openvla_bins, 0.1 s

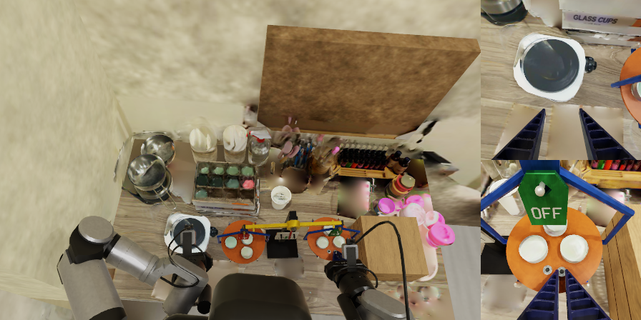R 312 303 1168, -7 -36 93, 100 -5 6, 11. L -150 302 1163, -6 -12 99, 100 -5 6, 46. Camera 1301, 2 -48 -88

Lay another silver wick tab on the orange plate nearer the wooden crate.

128 128 128 127 128 129 51 128 128 128 128 128 128 113
